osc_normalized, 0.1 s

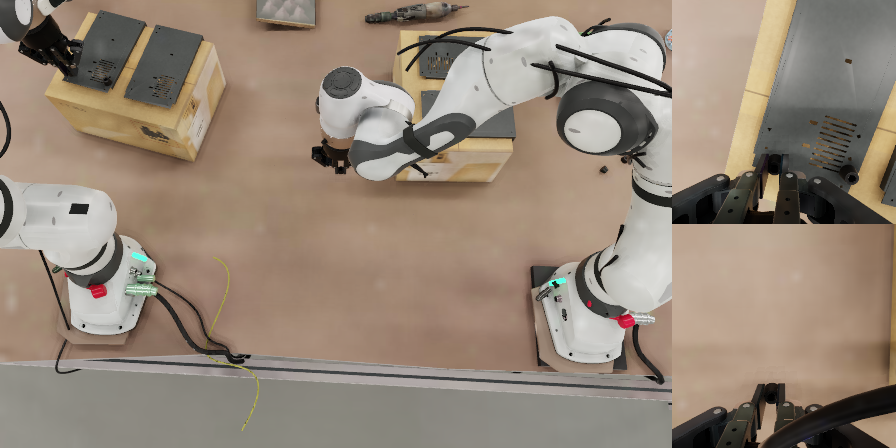R 266 27 42, 0 -2 -100, 2 -100 2, 16. L 397 634 199, 0 -2 -100, 4 -100 2, 16. Camera -278 22 1205, 33 1 -94, 5 -100 1

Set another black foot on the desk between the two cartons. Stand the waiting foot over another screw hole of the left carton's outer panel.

[-0.002, 0.001, -0.009, 0.000, 0.000, 0.000, 1.00, 0.000, 0.001, -0.009, -0.001, 0.002, 0.008, 0.99]
